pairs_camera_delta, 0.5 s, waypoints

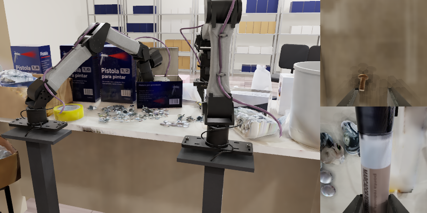R 181 -16 1061, 1 95 31, 98 6 -20, 18. L -33 -48 1339, 25 83 50, 7 50 -86, 22. Camera 392, 0 -95 -30

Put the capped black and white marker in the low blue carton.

R: position x=-11 y=-29 z=+22 rotation rx=+2.7 ry=-10.5 rz=-7.0 grip=-5 | L: position x=+2 y=-82 z=-38 rotation rx=+4.0 ry=+0.1 rz=-0.6 grip=-1
